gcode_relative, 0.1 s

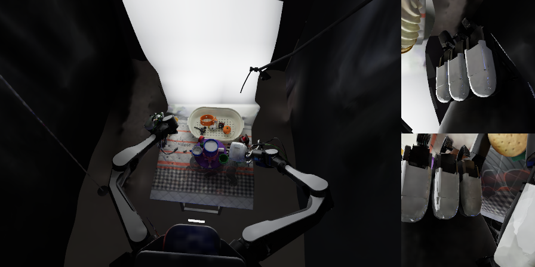R 461 -200 32, 0 0 -100, -34 -94 0, 39, tips 35 104 72, 38 39 77, 22 74 7, 37 72 -7, 50 71 -23. L 583 200 65, 42 -40 -81, 32 91 -28, 78, tips 20 -123 81, 20 -19 83, 19 -76 9, 34 -74 0, 49 -77 -18. Camera -94 -8 1162, 52 1 -86, 4 -100 1

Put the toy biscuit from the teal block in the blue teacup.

T1 G91 G1 X0.1 Y-1.2 Z0.0 A-0.2 B0.3 C-0.1 S0.0
T2 G91 G1 X0.0 Y0.0 Z0.0 A0.0 B0.0 C0.0 S74.5
